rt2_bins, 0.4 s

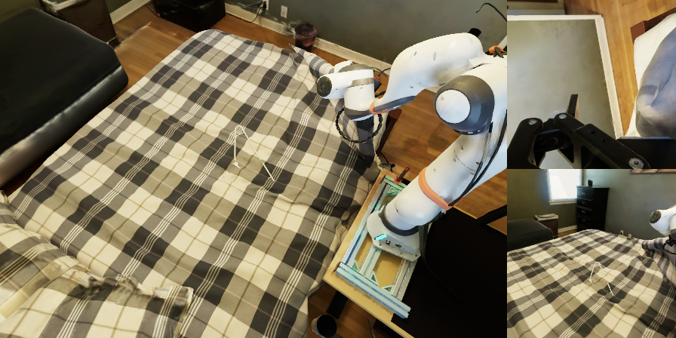R 354 -414 393, -27 -84 -48, 17 45 -88, 88. Camera 228 586 1203, 29 -41 -86, -81 -58 0

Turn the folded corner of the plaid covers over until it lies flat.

0 118 92 128 128 127 117 0
